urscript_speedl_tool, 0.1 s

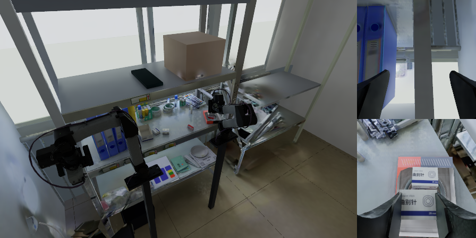R 274 806 1266, -12 42 90, 99 3 11, 44. L -499 668 620, -27 87 40, -85 -2 -52, 87. Camera 901, 0 58 82, 100 0 0

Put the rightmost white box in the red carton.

speedl(in_tool([-0.064, 0.014, 0.021, -0.05, -0.18, -0.03]), a=5) # right
rq_move(159) # right
speedl(in_tool([0.000, 0.000, 0.000, 0.00, 0.00, 0.00]), a=5) # left
rq_move(0) # left
